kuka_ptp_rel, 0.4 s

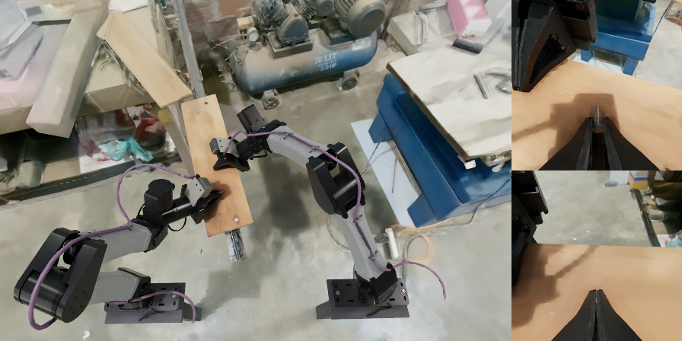R joints 35 137 108 -32 -55 -57, 363 110 814, -24 83 -51, 96 29 1, 0. L joints -20 80 15 36 33 13, 270 112 813, 50 -77 -40, -82 -56 5, 9. Camera -90 -15 1625, 47 1 -88, -2 -100 -2

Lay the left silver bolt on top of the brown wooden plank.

R: PTP_REL {A1 -0.12, A2 0.09, A3 -0.01, A4 -0.05, A5 -0.05, A6 -0.17}
L: PTP_REL {A1 -0.11, A2 2.70, A3 -0.59, A4 3.29, A5 -0.14, A6 0.08}
L: GRIP(0.0)
